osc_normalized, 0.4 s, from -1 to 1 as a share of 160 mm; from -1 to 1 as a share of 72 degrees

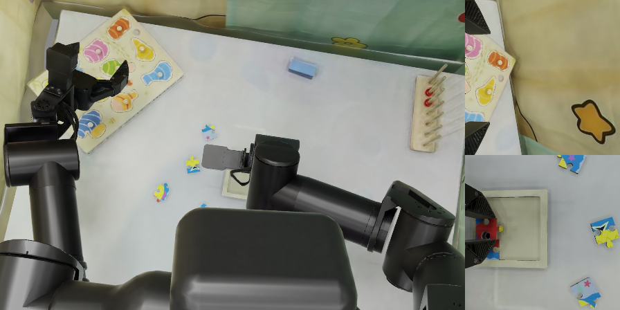R 269 -27 25, 0 0 -100, 100 -2 0, 27. L 474 341 147, 78 -19 -60, -24 -97 0, 103. Camera 107 19 1331, 15 2 -99, 13 -99 0

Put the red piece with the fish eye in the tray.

[0.006, -0.003, -0.016, 0.000, 0.000, 0.000, 0.75, 0.000, 0.000, 0.000, 0.000, 0.000, 0.000, -1.00]
